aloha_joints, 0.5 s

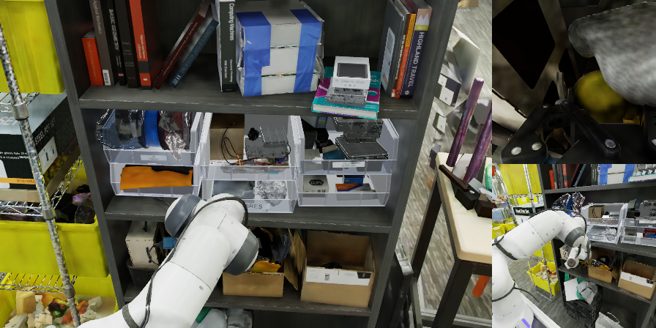R joints -24 68 31 -95 148 154 -4, 696 140 101, 74 41 -53, 37 -91 -19, 64. Camera -408 -273 1285, 82 12 -56, 15 -99 0
[-0.414, 1.180, 0.549, -1.660, 2.585, 2.684, -0.078, 0.73]

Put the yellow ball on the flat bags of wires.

[-0.615, 1.001, 0.603, -2.043, 2.576, 2.372, -0.138, 0.28]
